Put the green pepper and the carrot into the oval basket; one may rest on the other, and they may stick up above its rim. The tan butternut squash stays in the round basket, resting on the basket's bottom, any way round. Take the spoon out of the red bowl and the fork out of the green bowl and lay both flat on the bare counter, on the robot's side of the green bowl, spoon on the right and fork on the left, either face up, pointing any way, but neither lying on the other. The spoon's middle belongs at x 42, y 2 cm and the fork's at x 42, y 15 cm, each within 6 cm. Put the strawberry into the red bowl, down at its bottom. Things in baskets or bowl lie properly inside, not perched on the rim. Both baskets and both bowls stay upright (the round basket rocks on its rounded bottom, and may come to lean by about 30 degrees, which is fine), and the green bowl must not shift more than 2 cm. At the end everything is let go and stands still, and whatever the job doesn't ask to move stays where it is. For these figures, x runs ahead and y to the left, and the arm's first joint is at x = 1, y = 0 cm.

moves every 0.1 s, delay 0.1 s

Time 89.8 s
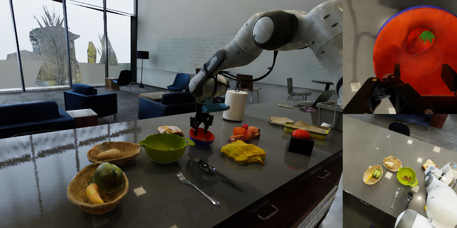C516 R547598504500600502413500451062e587476406

R515428468498500499520
R518432463497500498511
R518446464497500497513
R517459467498500497505
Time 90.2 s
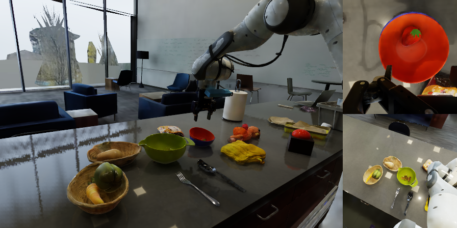C516 R547579501497600501413498452083e591467399

R516476474498500497500
R515489479498500496500
R513496483498500496500
R512498485499500496500
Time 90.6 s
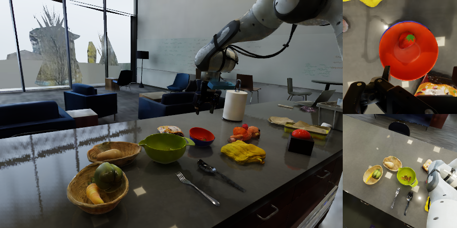C516 R549572497496600501413497452087e593462394

R511497487499500496500
R511495488499500496500
R510494489499500496500
R510494489499500496500
